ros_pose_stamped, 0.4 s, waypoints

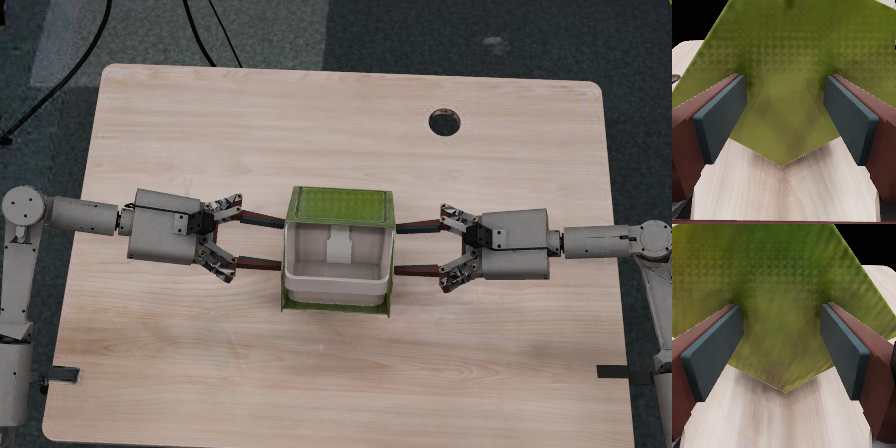R 498 -87 117, 4 96 -29, 100 -2 6, 50. L 497 79 121, 1 -95 -31, -100 1 -6, 51. Camera 64 -17 1205, 39 2 -92, 4 -100 0
right_pose: {position: {x: 0.4979, y: -0.0870, z: 0.1173}, orientation: {x: -0.561, y: -0.575, z: -0.442, w: 0.399}}
right_gripper: {position: 0.0503}
left_pose: {position: {x: 0.4971, y: 0.0795, z: 0.1213}, orientation: {x: 0.556, y: -0.586, z: 0.431, w: 0.402}}
left_gripper: {position: 0.0511}

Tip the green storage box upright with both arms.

right_pose: {position: {x: 0.5053, y: -0.0864, z: 0.1102}, orientation: {x: -0.497, y: -0.625, z: -0.510, w: 0.320}}
right_gripper: {position: 0.0500}
left_pose: {position: {x: 0.5038, y: 0.0772, z: 0.1139}, orientation: {x: 0.490, y: -0.634, z: 0.505, w: 0.321}}
left_gripper: {position: 0.0498}
